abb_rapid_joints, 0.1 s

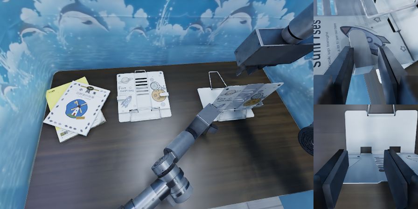R joints 151 -100 -93 -86 -6 134 6, 515 -209 224, 23 0 -97, -1 -100 0, 29. L joints -89 -104 150 -84 25 25 74, 466 -149 64, 58 -75 -31, -17 26 -95, 20. Camera 228 129 581, 48 -13 -87, -14 -99 7
T_ROB_R: MoveAbsJ [151.2,-99.9,-93.2,-85.8,-6.3,133.9,5.7], vmax, fine, tool0;
T_ROB_R: g_MoveTo 29.4;
T_ROB_L: MoveAbsJ [-88.7,-104.5,150.1,-84.3,25.2,25.3,73.6], vmax, fine, tool0;
T_ROB_L: g_MoveTo 19.5;

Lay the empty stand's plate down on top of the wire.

T_ROB_R: MoveAbsJ [147.4,-101.1,-95.3,-93.9,-6.6,138.2,6.8], vmax, fine, tool0;
T_ROB_R: g_MoveTo 29.7;
T_ROB_L: g_MoveTo 13.6;
